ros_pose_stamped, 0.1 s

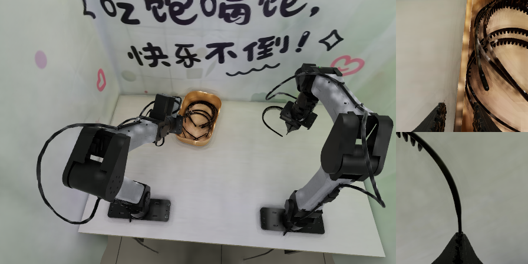R 290 -248 107, -5 0 -100, -54 -84 2, 2. L 327 167 52, 62 -16 -77, -15 -99 9, 25. Camera -177 50 824, 51 3 -86, 7 -100 1
right_pose: {position: {x: 0.2897, y: -0.2476, z: 0.1070}, orientation: {x: 0.959, y: -0.281, z: -0.022, w: 0.006}}
right_gripper: {position: 0.0023}
left_pose: {position: {x: 0.3266, y: 0.1672, z: 0.0523}, orientation: {x: 0.939, y: -0.056, z: 0.334, w: 0.066}}
left_gripper: {position: 0.0251}

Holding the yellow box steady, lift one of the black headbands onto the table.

right_pose: {position: {x: 0.2847, y: -0.3073, z: 0.0943}, orientation: {x: 0.990, y: -0.144, z: -0.004, w: 0.000}}
right_gripper: {position: 0.0000}
left_pose: {position: {x: 0.3241, y: 0.1679, z: 0.0636}, orientation: {x: 0.939, y: -0.055, z: 0.333, w: 0.065}}
left_gripper: {position: 0.0265}
